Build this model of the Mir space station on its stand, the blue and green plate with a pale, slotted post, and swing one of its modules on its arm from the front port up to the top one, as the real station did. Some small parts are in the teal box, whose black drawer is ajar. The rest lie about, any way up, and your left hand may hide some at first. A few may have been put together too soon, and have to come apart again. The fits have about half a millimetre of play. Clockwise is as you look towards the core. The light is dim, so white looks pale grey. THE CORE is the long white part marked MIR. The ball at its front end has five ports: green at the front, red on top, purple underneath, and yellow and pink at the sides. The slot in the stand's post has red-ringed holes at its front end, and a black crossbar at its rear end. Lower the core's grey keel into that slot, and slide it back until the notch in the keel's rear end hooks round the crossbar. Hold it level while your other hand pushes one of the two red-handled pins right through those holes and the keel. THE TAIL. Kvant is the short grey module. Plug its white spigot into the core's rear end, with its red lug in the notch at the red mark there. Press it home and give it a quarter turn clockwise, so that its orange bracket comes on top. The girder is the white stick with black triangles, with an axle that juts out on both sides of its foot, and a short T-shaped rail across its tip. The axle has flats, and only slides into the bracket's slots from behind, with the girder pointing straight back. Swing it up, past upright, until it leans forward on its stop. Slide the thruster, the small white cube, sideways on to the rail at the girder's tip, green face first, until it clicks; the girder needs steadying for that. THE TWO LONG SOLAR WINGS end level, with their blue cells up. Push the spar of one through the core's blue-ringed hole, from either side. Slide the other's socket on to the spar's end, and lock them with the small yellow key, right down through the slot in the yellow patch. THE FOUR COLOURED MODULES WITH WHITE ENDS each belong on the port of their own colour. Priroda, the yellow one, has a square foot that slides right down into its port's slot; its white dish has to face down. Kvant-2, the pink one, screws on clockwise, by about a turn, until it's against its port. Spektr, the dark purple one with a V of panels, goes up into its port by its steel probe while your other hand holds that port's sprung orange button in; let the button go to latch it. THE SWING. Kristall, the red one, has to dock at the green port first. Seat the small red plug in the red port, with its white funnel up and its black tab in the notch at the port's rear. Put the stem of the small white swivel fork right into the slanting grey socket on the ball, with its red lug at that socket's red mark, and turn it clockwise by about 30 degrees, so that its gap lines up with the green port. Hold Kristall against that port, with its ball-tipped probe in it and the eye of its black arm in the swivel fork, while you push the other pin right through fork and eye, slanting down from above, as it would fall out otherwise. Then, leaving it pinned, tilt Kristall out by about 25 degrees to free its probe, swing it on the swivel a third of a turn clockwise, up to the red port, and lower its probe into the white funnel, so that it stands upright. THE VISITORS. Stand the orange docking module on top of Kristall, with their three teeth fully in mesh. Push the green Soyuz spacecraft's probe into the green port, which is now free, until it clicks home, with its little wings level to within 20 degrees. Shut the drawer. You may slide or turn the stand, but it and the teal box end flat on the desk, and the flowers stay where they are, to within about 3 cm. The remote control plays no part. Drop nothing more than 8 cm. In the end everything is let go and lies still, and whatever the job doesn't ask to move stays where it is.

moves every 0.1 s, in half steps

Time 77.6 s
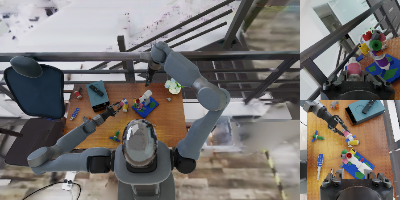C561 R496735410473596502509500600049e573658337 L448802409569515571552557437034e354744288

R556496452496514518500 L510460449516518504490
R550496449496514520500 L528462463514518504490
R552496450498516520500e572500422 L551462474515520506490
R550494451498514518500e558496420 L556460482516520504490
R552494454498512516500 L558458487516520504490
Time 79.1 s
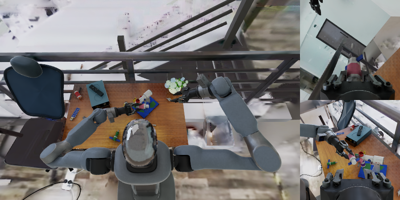C561 R535728379429568517539518590049e621686281 L491778392595510529508583445034e361764300

R541490456499510522500e511552419 L562460489513520508490
R530498465501508522500e487512418 L564460485513520506490e536548553
R525508475501510522500 L564462487513520506490e540546557
R519518476499510522500 L561462491513518508490
R501532488501510522500e477482457 L559464493513518508490
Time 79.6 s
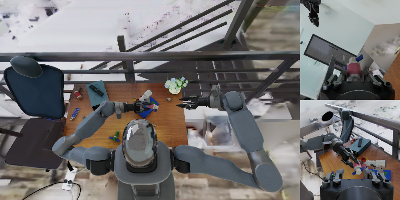C561 R542729373418551526543525587049e621693265 L508770387598515512493588454034e370773314

R484546500501508522500e484482480 L562464489511520507490
R478560501497508522500 L561466491511518507490
R473562503499508526500 L534476498508510503490
R467564504501508528500 L508490503e513508512
R471554503499504522500 L495500505
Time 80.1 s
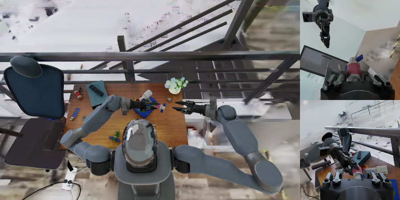C561 R537742375411532534544533584049e621694265 L518765385598518503485590460034e378776325

R471552503499504522500 L498496504
R471560509503508527500 L498496504
R472556501499506524500 L498496504
R472554501499504522500 L498496504
R473552507501506522500 L498496504
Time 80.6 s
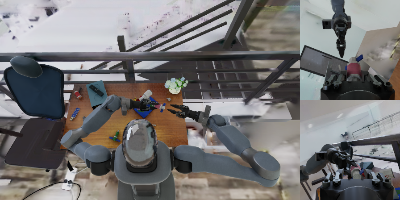C561 R531755378409511540541539582049e626701273 L518765385598518503485590460034e378777325

R475552505499506522500 L498498504
R486534502499502512500
R483518504500500504500
R479508510500500502500
R473506507
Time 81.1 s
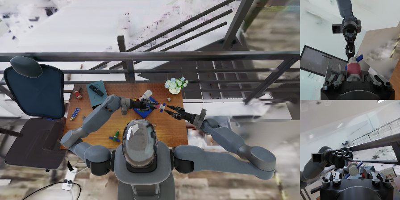C561 R527761380410504542540543581049e629709281 L517765385598518503485590460034e378777325

R475504505500500502500
R479504504
R482502500
R484502500500498502500
R486502500
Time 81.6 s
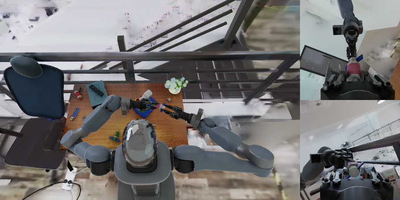C561 R523762381410503543540543581049e630713283 L517765385598518503485590460034e378776325

R488504503
R488504503500500502500
R492502501
R494502497
R496502496
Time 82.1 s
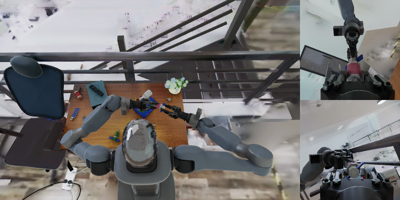C561 R521762382410502543539543581049e631715285 L517765385598518503485590460034e378776325

R496502496
R496500496
R496500498
R496500498
R496500498
R496500498
R496500498
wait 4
R487502507
R479504512
R481502508
R485500508
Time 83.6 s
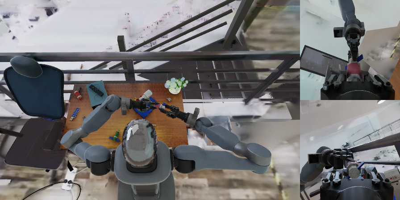C561 R518763383410502543539544581049e631718287 L517765385598518503485590460034e378776325

R487498509502500500500
R487496507
R491498505
R492498503
R491498505
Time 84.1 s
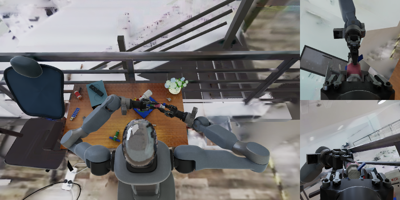C561 R515764385410502543539543581049e632721289 L517765385598518503485590460034e378776325

R489498505
R489498507
R494498503502500500460
R498498502502500500460
R500498502500500500462
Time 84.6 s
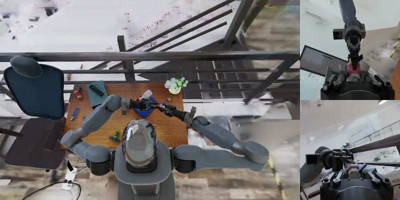C561 R513763386410502543539543581034e632722290 L517765385598518503485591460034e378776325

R500498500500500500467
R500498500500500500467
R500498500500500500467
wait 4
L500500500500500502514
L500500500500500502512
L502500498500500500510
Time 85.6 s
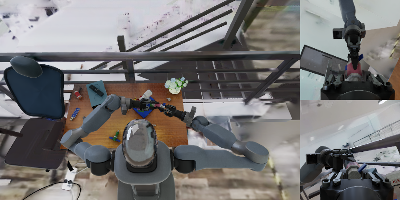C561 R513763386409502542539543581034e632722290 L517764386598518503484590460043e378776325

L502502496
L500502498
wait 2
L484498498
L468494496
L466492500
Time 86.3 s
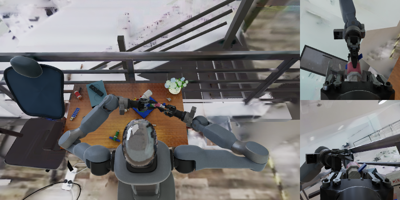C561 R513763386410502543539543581034e632722290 L513763385598518503485590460044e375775323

L482498498
L484500496
L482498496
L482496498
L486498498
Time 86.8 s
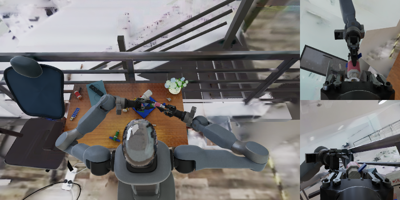C561 R513763386410502543539543581034e632722290 L509763385598518503485591460044e373772321

L488500499
L488500499
L488498499
L488498499
L492500499e503508494
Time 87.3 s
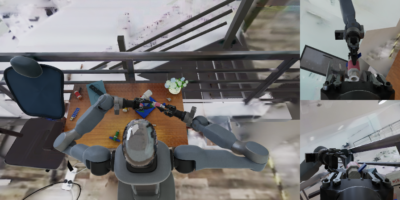C561 R513763386410502543539543581034e632722290 L506762385598518503485591460044e371771319

Le504510496
hold
hold
hold
R498506500509500495490 L479520504494496501500
R498512500520500488490 L459540509490490503500
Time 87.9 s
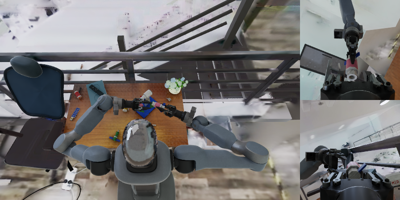C561 R513764386409502542540537584034e632722290 L503765385598519505485589458044e370771317

R498514502520500486490 L450546514488488503500
R496514502518502486490 L450546514488488503500
R496512502520502486490 L446548516487488505500
R493510495518500488490 L448546514487490505500
R494512497518500488490 L448544514488488503500e488494462
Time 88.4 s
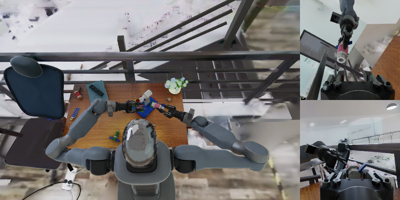C561 R513767386410506544544515588034e632723291 L491776389597523512487584447044e364766307

R494512497520500486490 L448548516488488503500e489496460
R494512499520502486490 L450548512488488503500
R492512497520502488490 L448546514490488503500
R493512495520500488490 L446548514488488503500
R492512497518500488490 L448546514487488505500
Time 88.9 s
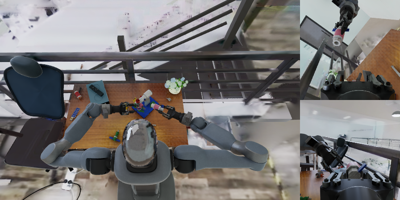C561 R512770386412510546545492589034e632723291 L478788392594527519491577437044e361763299

R494510499520500486490 L448546514487488505500
R492510497520500486490 L446546516488488503500e497498477
R494510497518502488490 L446548516488488503500e499502478
R493512495520500488490 L448548514488488503500
R492512497520500486490 L446548512487488505500
